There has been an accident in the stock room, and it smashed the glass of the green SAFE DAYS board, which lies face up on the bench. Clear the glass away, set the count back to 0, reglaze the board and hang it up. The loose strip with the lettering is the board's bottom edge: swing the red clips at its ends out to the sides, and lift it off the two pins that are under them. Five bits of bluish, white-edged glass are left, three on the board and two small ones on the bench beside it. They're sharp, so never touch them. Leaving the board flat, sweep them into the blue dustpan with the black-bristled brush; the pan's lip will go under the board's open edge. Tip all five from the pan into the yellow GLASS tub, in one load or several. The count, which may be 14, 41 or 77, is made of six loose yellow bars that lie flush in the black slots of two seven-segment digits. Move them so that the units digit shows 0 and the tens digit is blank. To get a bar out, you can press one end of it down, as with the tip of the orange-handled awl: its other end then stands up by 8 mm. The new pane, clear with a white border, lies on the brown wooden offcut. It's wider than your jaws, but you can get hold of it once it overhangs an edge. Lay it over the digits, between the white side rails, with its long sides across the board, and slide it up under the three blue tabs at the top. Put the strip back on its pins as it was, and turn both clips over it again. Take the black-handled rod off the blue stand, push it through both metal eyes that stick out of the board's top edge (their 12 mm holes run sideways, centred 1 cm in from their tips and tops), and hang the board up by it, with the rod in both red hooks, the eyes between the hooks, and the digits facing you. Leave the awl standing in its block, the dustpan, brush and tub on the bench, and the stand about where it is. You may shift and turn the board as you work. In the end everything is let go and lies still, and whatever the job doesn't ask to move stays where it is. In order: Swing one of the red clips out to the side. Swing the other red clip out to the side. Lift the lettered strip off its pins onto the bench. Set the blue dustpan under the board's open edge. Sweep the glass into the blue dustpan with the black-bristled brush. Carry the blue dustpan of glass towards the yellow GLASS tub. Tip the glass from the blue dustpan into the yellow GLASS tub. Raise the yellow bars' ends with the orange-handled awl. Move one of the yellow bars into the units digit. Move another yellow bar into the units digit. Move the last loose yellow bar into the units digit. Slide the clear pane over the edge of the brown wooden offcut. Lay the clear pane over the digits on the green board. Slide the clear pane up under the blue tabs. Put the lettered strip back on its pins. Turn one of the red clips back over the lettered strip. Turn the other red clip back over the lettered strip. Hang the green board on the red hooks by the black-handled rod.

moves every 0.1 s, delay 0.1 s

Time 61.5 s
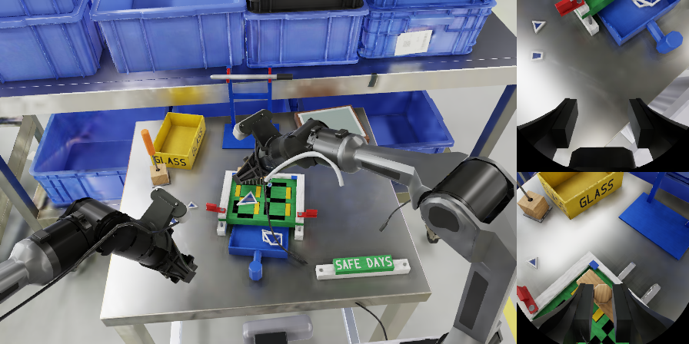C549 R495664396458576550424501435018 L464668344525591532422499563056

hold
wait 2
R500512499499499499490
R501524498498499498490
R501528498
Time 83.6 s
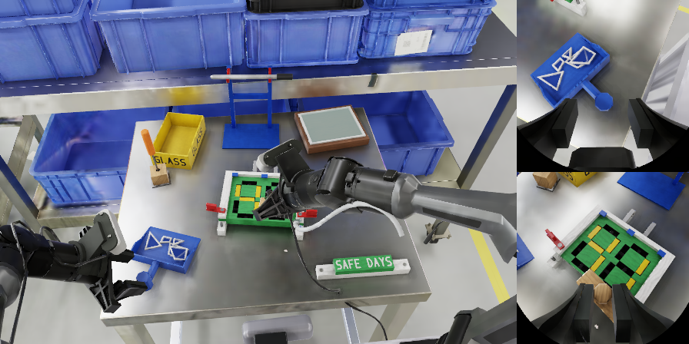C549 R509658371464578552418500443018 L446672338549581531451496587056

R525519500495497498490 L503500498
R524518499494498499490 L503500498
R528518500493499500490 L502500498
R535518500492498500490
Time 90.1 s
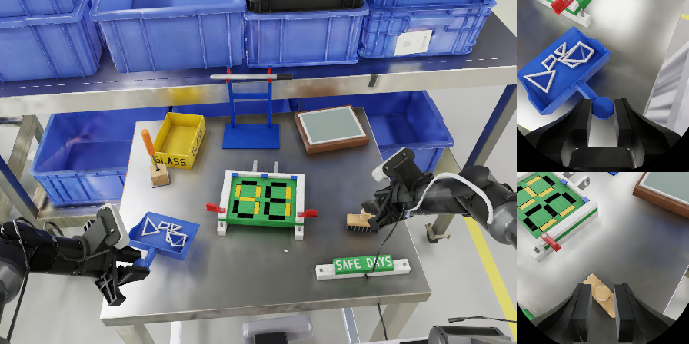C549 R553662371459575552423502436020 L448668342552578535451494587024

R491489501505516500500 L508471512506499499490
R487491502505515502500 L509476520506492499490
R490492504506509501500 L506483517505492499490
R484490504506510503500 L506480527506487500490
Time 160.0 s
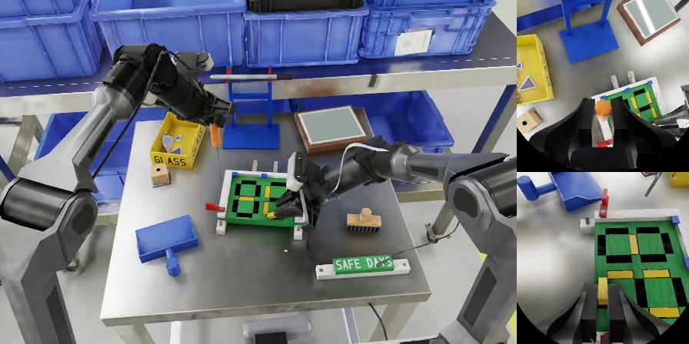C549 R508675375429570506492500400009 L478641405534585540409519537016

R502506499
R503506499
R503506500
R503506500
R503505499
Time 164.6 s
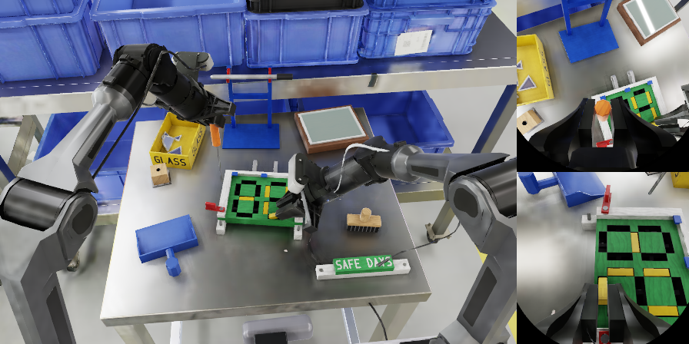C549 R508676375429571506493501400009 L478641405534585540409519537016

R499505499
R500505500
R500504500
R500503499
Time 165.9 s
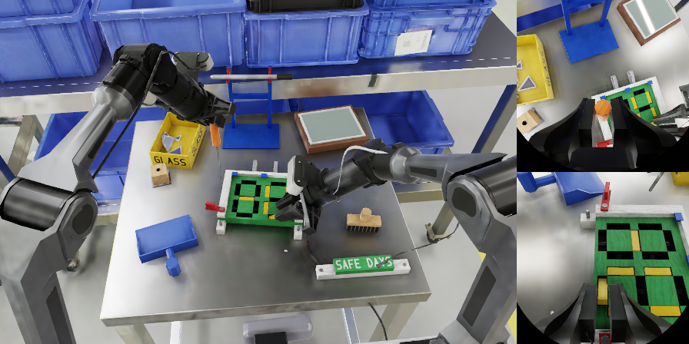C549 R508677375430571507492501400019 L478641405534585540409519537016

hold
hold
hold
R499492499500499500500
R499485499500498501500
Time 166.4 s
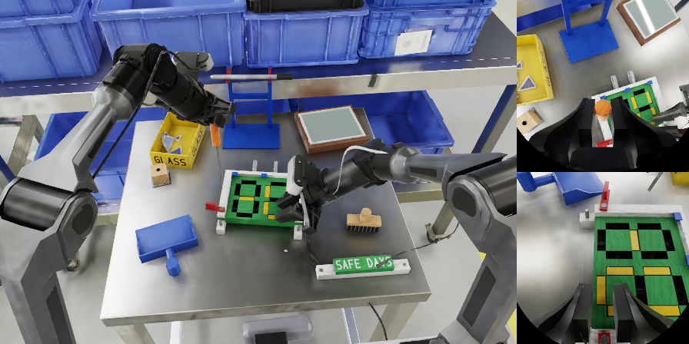C549 R508677375430571507491501400019 L478641405534585540409519537016

R499482500
R499480500
R492484509 L505498494506500496490
R486488517501500500500 L509495488512499492490
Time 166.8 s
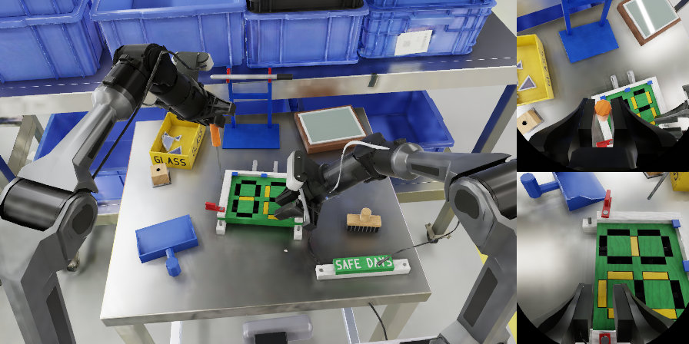C549 R508673375429571505493500400019 L478641404534585540409519537016

R478488525502501500500 L511493484515499490490
R474489529 L512490483516499490490
R475488529502501500500 L510491486514499491490
R480494524 L509492484515499491490
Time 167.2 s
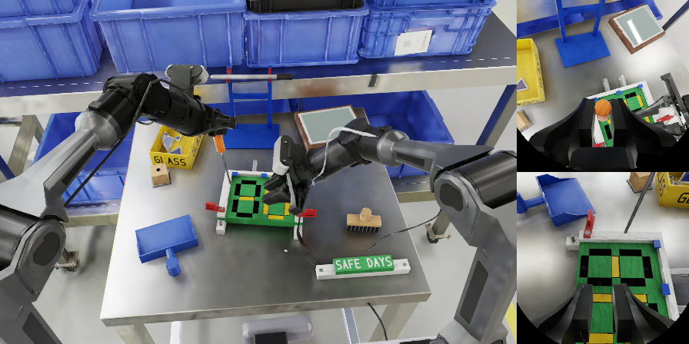C549 R501670383429571507492502400019 L480640398541575553410522538016

R483499518502502501500 L510492481517498490490
R487506510501501500500 L508502487513499493490
R490508506500501500500 L505510496507499496490
R493506505 L503515503503500499490
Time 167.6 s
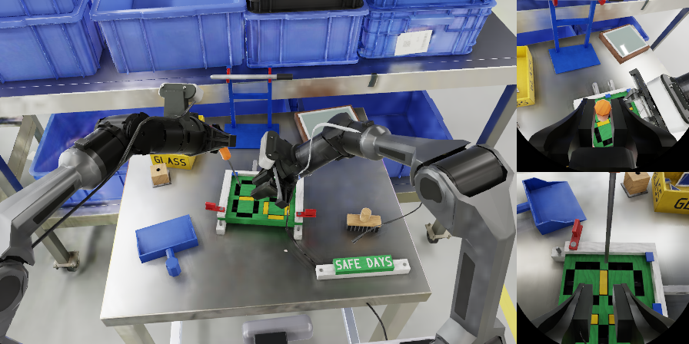C549 R496673386430571505493501400019 L482639391546562563412525539016

R495500505 L503513504
R496495506503502501500 L502511503
R498494505503501501500 L501510503
R499494505503501501500 L501511502
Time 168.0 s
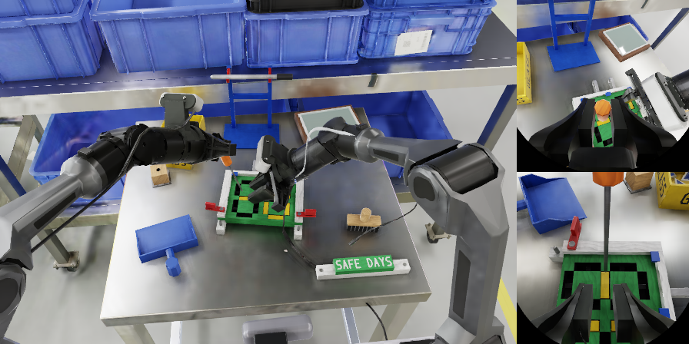C549 R494676386430571505493500400019 L482643390547561564412526540016

R499493505503501501500 L501510501
R499493505 L501509501
R499494504 L501509500
R499494503 L502508501
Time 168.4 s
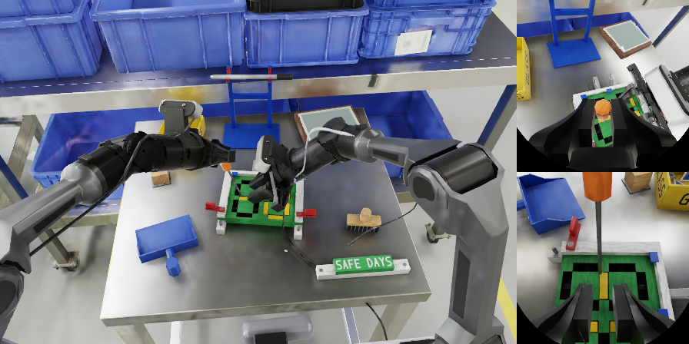C549 R494676387430571506492500400019 L482645389546561564412526539016

R499495502 L503506502
R499495501 L503504503
R500496501 L503503503
R500496501 L503503503
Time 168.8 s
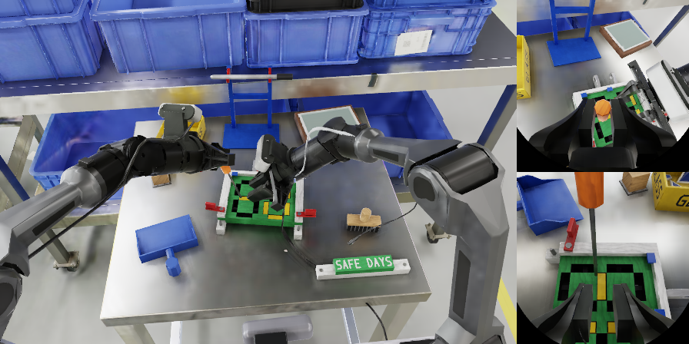C549 R494675387430571507492501400019 L482646389547561564412526539016

R500498501 L503503504
L503503503
L502504503
L501504502
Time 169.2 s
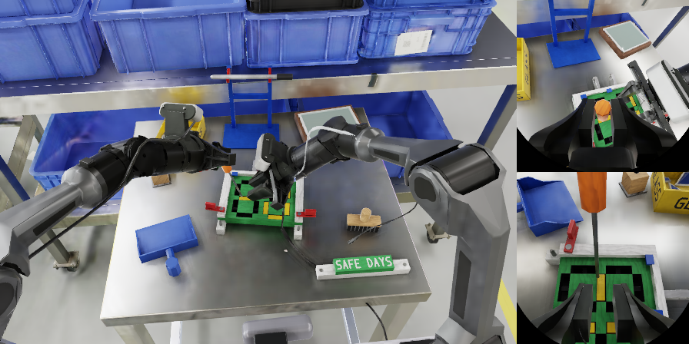C549 R494675387430571507492502400019 L482646389547560565412525540016

L501502502
hold
hold
hold
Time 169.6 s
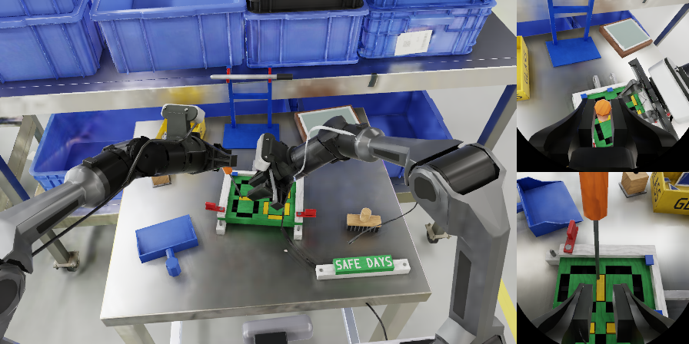C549 R494674387430571507492502400019 L482647389546561564412525540016

hold
R499505499499500500500 L499503499
R498511499498500500500 L499507498
R497512500 L499511498500501501490
R496513500 L499515497
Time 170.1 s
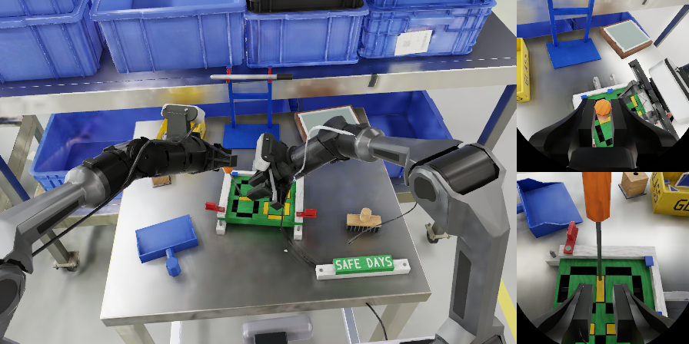C549 R493675388429570507492502400019 L482647390546560565412524541016

R497512500 L499512498
R498509500 L498507501
R500507500 L498505502
R500506500 L497504504498499500490
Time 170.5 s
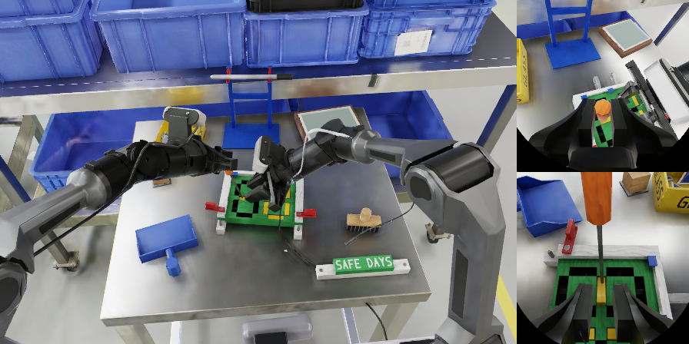C549 R493676387429570507492501400019 L483648390547559565412523542016

R500506500 L497503505
R500506500 L498503500
R500505500 L500503497
R500503500 L499503498
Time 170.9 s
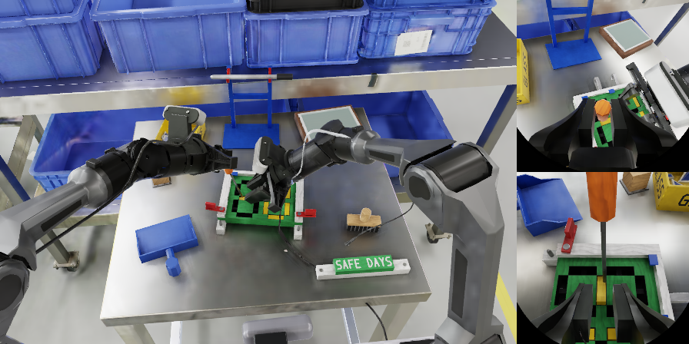C549 R493677388430571506492501400019 L482648391547560565412523542016

L499503498
L499503498
L499503498
L500503497
L500503498
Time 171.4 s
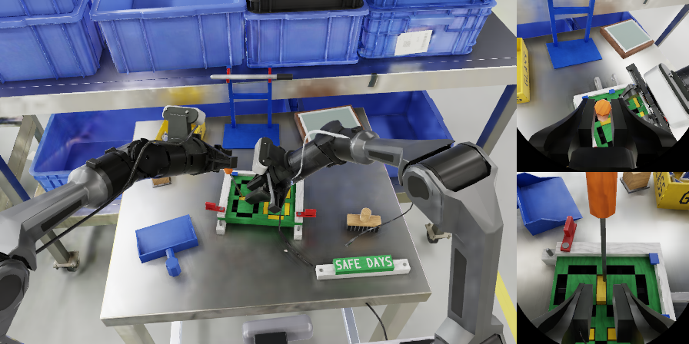C549 R493678388430571506492500400019 L482648391546560565412524541016

L500503498
L500502498
L500502498
L500502498
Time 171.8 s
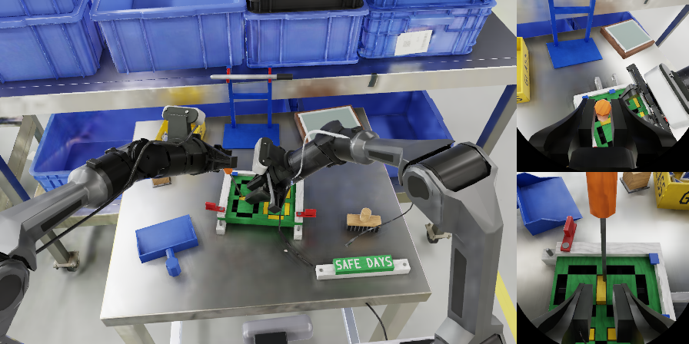C549 R493678388430571506492500400019 L482648391546560565412524540016

L500502498
L500502498
L500502498
L500502498
L500502498
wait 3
R500500500500500500480
R500500500500500500480
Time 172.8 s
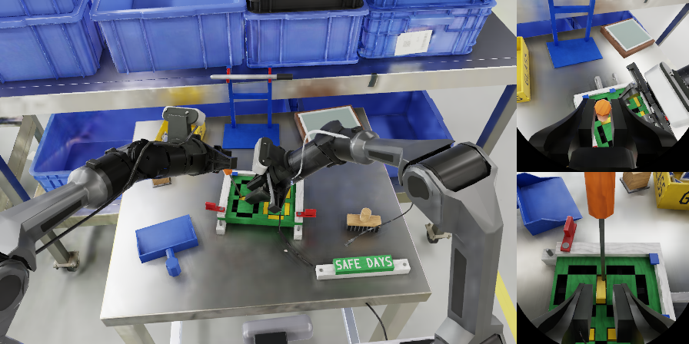C549 R493678387430571506492500400014 L482649390546560565412524541016

R500500500501500500492
R500500500501501500492
R500500500500501500492
hold
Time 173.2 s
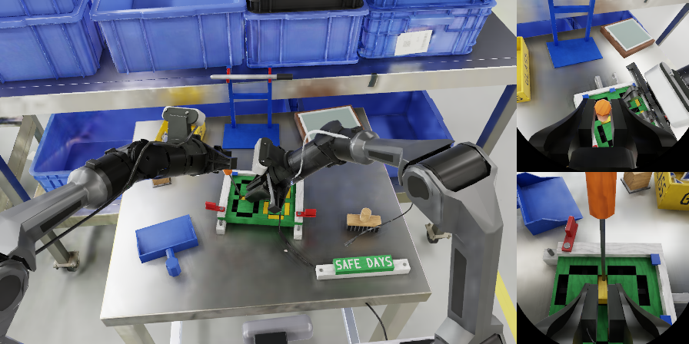C549 R493678387430571506492501400009 L482649390546560565412524541016

hold
L498486505503499499490
L497471509506498498490
L496466511507497497490
L491454512507497497490
L486446512506497497490
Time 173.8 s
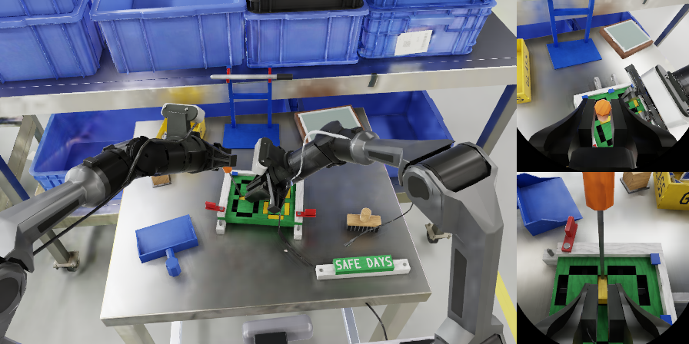C549 R492678387430571506491500400009 L482646390546560565412524541016

L485450511505497497490
R502492501501499500492 L475463517505494500490
R503484502 L466475524505491504490
R504480502 L464481526504490505490
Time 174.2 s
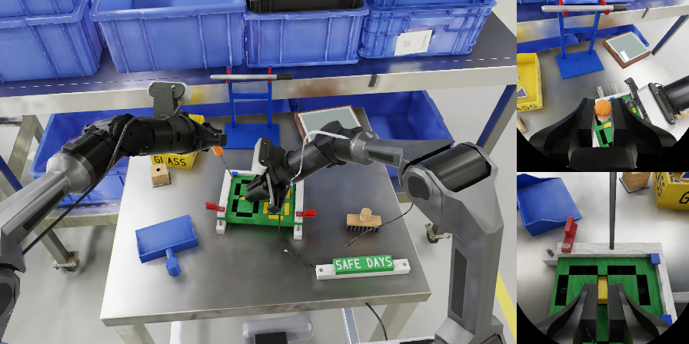C549 R492678387430571507491500400009 L477636392545560567411523539016

R506479502501499500492 L461483529505489506490
R508480502501500501492 L460485530505488506490
R510482503500501501492 L459485530505488506490
R521485508496504501492 L457484530505488507490
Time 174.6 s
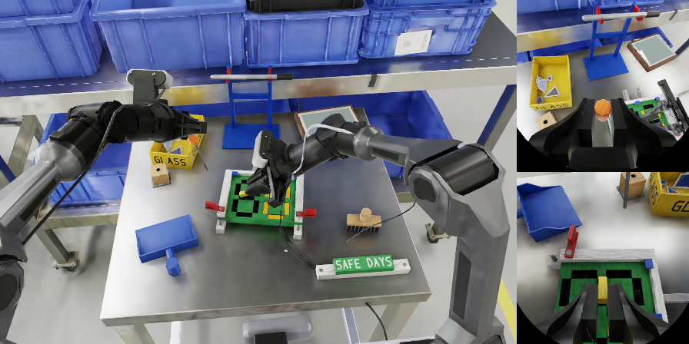C549 R493673388429570508490500401009 L465635398532563570406515530016

R531488512492507501492 L456484530506488507490
R537490515489509501492 L456483530506488507490
R538492515488509502492 L457484530506488507490
R535495513489508502492 L460485528506489507490
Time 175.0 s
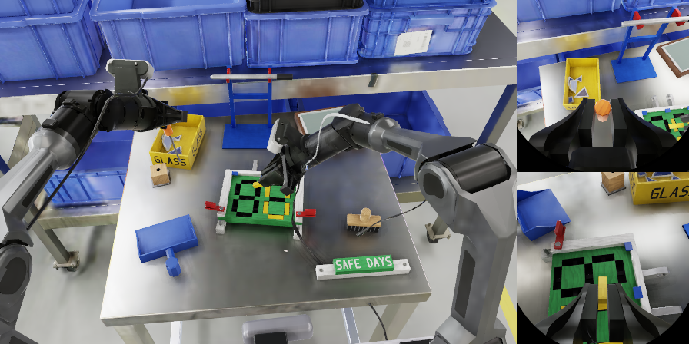C549 R502670392429570508480492402009 L452634405519566573402507519016

R530498510490507501492 L465486525507491507490
R520500506493504501492 L475485519507494505490
R511507502495501500492 L485490512506496502490
R506512499497499499492 L491494507505497500490
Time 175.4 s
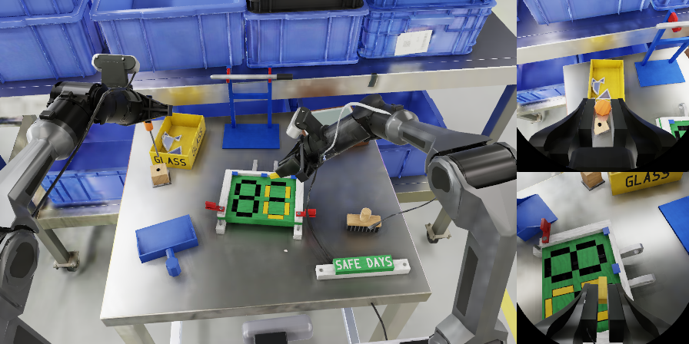C549 R510668397429570509472483406009 L443636409509567574401500511016

R504513499 L493495506505498500490
R503510499 L494496505505499500490
R503508499 L494493505506499500490
R503505499 L495492505506499500490
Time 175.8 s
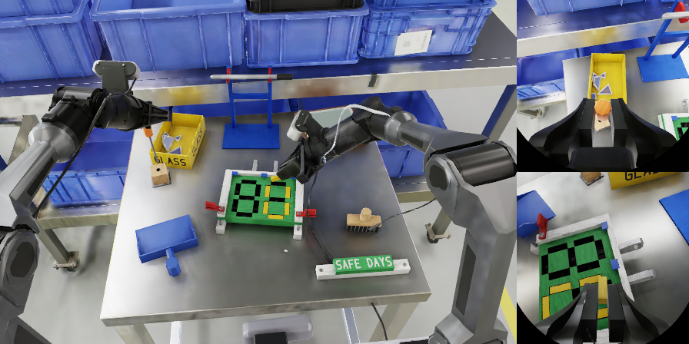C549 R510671397430571508471482406009 L442639408508569572401500511016

R503504499 L496490505506499500490
R503504498 L496489505506499500490
R503504498 L496488505507499500490
R503504498 L496486506507499500490
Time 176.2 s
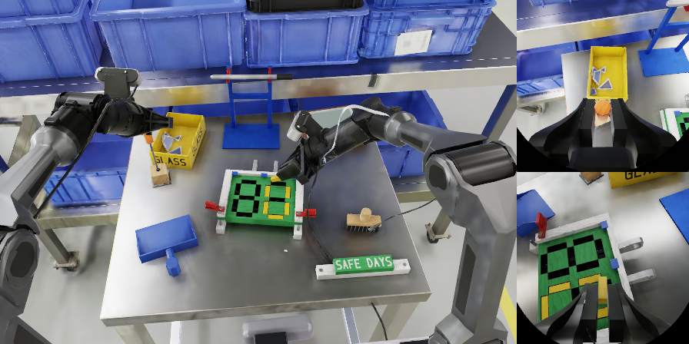C549 R510671397430571508472482406008 L442643407508571570401500511016

R502502499 L496483507508499500490
R501501499 L496481508508499499490
L496481508508499499490
L496481508508499500490
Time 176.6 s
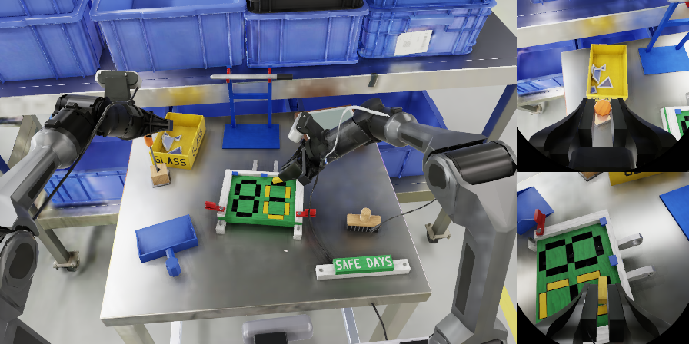C549 R511672397430571507472481406009 L442643406508571570401500511016

L496481509508499500490
L496485507506499500490
L497489505504499500490
L498492504
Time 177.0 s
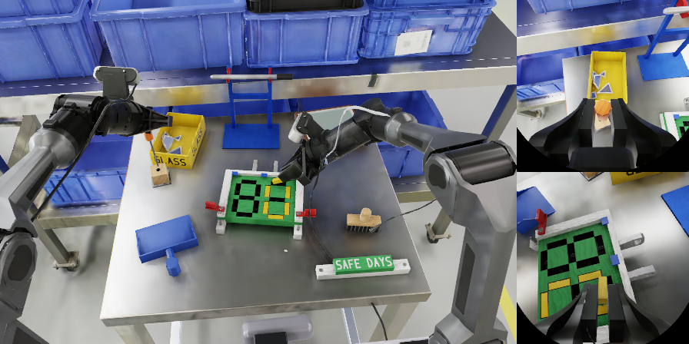C549 R511672396430571506472481406009 L442641407508568573401500511016

L499494503
L499496502
L500498501
hold
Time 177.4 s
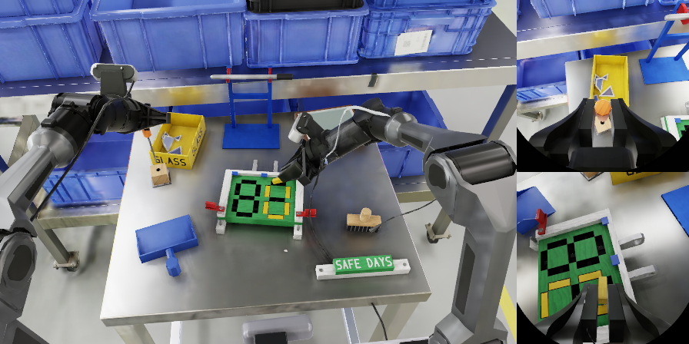C549 R511672396430571506472481406009 L441639408507567574400500510016

hold
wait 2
R500506500 L501509501498500500490
R499512500 L502517502496500501490
R500514500 L502519503496500501490
